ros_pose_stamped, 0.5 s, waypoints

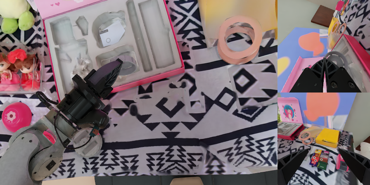R 262 -403 208, 75 33 -57, 39 -92 -2, 89. L 347 115 143, 68 -72 -12, -27 -10 -96, 2. Camera 147 -18 904, 17 12 -98, -8 -99 -13
right_pose: {position: {x: 0.2616, y: -0.4031, z: 0.2075}, orientation: {x: -0.869, y: -0.174, z: -0.452, w: 0.102}}
right_gripper: {position: 0.0892}
left_pose: {position: {x: 0.3470, y: 0.1149, z: 0.1425}, orientation: {x: -0.369, y: 0.650, z: -0.644, w: 0.160}}
left_gripper: {position: 0.0022}

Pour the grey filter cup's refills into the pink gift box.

left_pose: {position: {x: 0.3471, y: 0.1154, z: 0.1419}, orientation: {x: -0.618, y: 0.418, z: -0.651, w: -0.139}}
left_gripper: {position: 0.0000}
